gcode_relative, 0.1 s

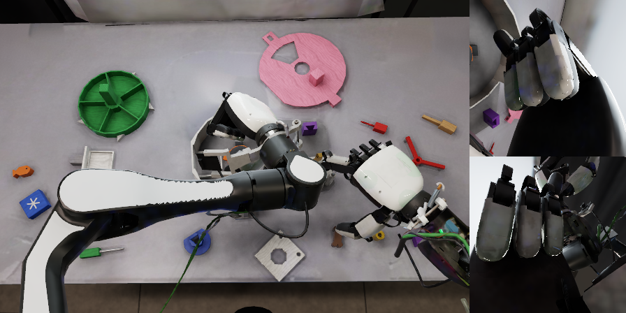R 335 -152 123, -7 82 -57, -92 -28 -28, 94, tips 29 130 73, 31 13 84, 25 72 2, 41 69 -11, 56 66 -23. L 430 42 96, -4 17 -99, 98 19 0, 59, tips 26 -116 76, 31 -35 84, 11 -76 7, 25 -76 -5, 41 -76 -18. Camera 149 -4 856, 33 4 -94, 1 -100 -3

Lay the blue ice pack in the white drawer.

T2 G91 G1 X-3.8 Y14.3 Z1.4 A0.3 B0.1 C0.9 S66.3
